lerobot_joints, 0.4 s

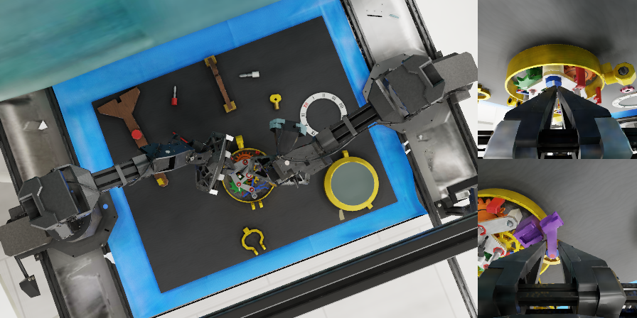R joints 11 18 13 0 59 132, -80 -70 66, 0 -1 -100, -50 -86 0, 10. L joints 5 11 31 -40 30 -105, -28 41 65, -29 -41 -87, 80 -60 2, 0. Camera -108 43 1361, 7 -2 -100, -35 -94 0
{"right_j1.pos": 11.4, "right_j2.pos": 18.1, "right_j3.pos": 13.3, "right_j4.pos": 0.0, "right_j5.pos": 58.9, "right_j6.pos": 131.8, "right_grip.pos": 18, "left_j1.pos": 5.1, "left_j2.pos": 11.4, "left_j3.pos": 30.5, "left_j4.pos": -40.0, "left_j5.pos": 30.2, "left_j6.pos": -105.4, "left_grip.pos": 0}

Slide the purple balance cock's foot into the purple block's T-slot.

{"right_j1.pos": 11.2, "right_j2.pos": 18.8, "right_j3.pos": 12.6, "right_j4.pos": 0.3, "right_j5.pos": 58.9, "right_j6.pos": 131.0, "right_grip.pos": 0, "left_j1.pos": 5.3, "left_j2.pos": 12.1, "left_j3.pos": 31.7, "left_j4.pos": -39.2, "left_j5.pos": 30.2, "left_j6.pos": -105.9, "left_grip.pos": 0}
